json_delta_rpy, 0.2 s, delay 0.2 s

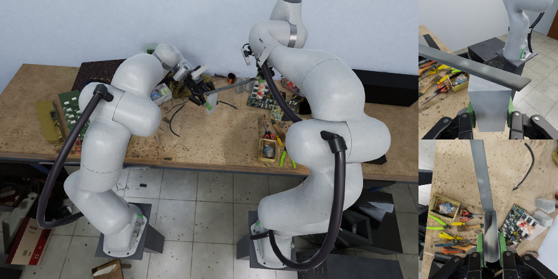R 574 -230 365, -1 7 -100, 95 32 2, 23. L 470 -30 289, -61 -71 -35, -77 63 5, 42. Camera -175 -32 1109, 49 1 -87, 6 -100 2

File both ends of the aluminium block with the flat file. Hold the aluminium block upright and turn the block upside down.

{"right": {"position": {"x": 0.2, "y": -3.0, "z": -3.4}, "rotation": {"roll": -2.0, "pitch": -0.3, "yaw": 0.3}, "grip": 0.00}, "left": {"position": {"x": -0.2, "y": 0.2, "z": -0.3}, "grip": 0.02}}
